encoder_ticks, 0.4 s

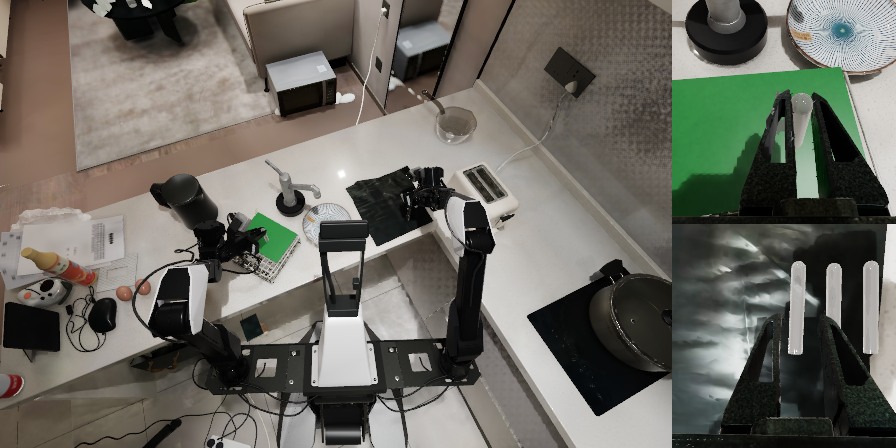R joints 6 110 -85 7 6 -11, 514 -264 68, 55 18 -82, 30 -95 -1, 20. L joints 4 72 -28 -29 -41 21, 338 243 165, 65 -60 -46, -65 -76 7, 10. Camera -96 26 1042, 46 -1 -89, -2 -100 0
2117,3299,1078,2133,2111,1925,20,2098,2865,1728,1719,1586,2286,10

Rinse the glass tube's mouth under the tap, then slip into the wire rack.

2117,3299,1078,2133,2111,1925,22,2337,2856,1760,1775,1340,2439,0
